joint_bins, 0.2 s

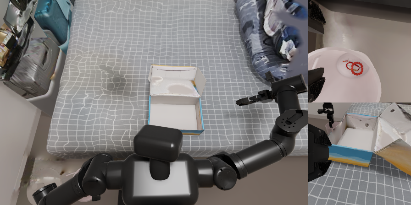R joints 62 -111 -50 -56 -59 62 94, 393 -494 819, 5 71 -70, 15 -70 -70, 0. L joints 39 56 -24 -96 -103 -23 -35, -2 409 341, -3 14 -99, -16 98 14, 65. Camera -35 31 1757, 42 -2 -91, -2 -100 2

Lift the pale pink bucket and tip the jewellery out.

128 128 128 128 128 128 128 1 110 114 118 152 116 125 138 202
